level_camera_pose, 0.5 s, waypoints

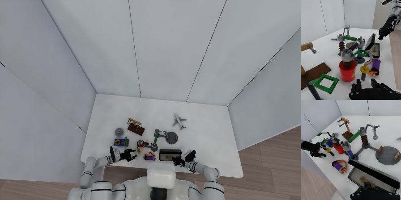R 151 1273 182, -57 74 35, 76 33 55, 0. L -132 1297 221, 78 55 29, 35 1 -94, 34. Camera 1349, -1 89 46, 100 1 0
R538818296443574535576533555000 L467824305578555529535501406034

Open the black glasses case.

R534820303442574535576533555000 L463822304578555529534501406034
